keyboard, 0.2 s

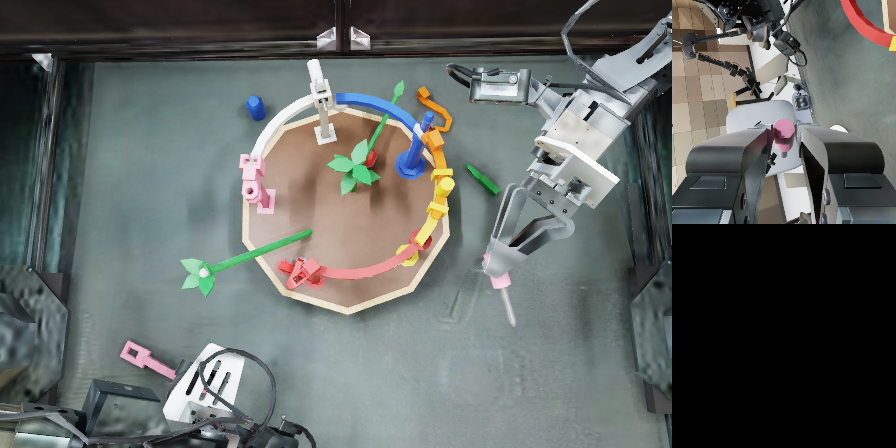R 133 453 66, -59 40 -70, 23 92 33, 14. L -193 656 -60, -33 93 14, 40 0 92, 30. Camera 718, -1 98 22, 100 1 0

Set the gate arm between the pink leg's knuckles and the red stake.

R> x14 L> r1
